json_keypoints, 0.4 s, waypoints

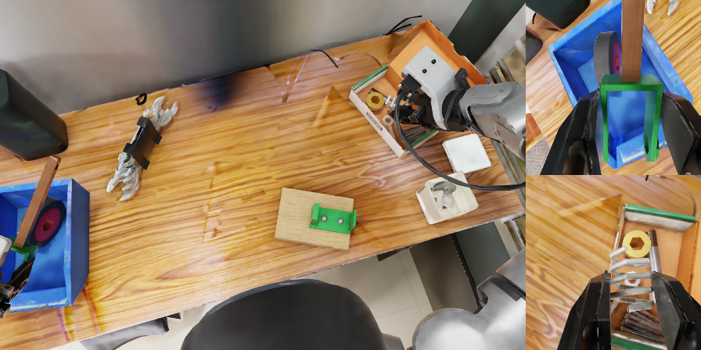R 334 -281 85, 54 31 -79, 51 -86 1, 29. L 246 307 135, 60 -21 -77, -59 -77 -24, 38. Camera 87 15 698, 30 -8 -95, -27 -96 0
{"right": {"points": [270.2, -317.4, 179.3, 321.9, -259.8, 84.4, 346.8, -301.6, 85.1]}, "left": {"points": [174.3, 332.0, 227.7, 228.9, 284.6, 127.7, 262.9, 329.4, 141.8]}}

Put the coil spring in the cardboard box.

{"right": {"points": [275.0, -323.4, 182.8, 334.0, -279.3, 87.6, 343.6, -296.8, 87.5]}, "left": {"points": [173.8, 331.7, 227.5, 240.2, 299.2, 132.4, 251.8, 314.7, 137.2]}}
